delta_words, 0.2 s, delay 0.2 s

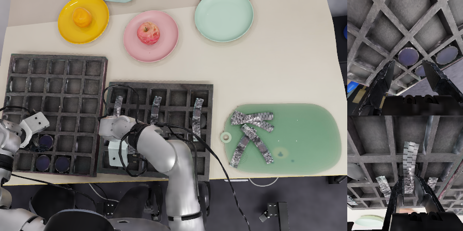R -257 814 126, -1 100 0, -100 -1 8, 21. L -552 812 121, 0 100 -1, 66 -1 -75, 57. Camera 867, -15 96 22, 99 16 0

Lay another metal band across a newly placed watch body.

R right 1 down 7 tipaway 0 close 9 L right 0 open 1
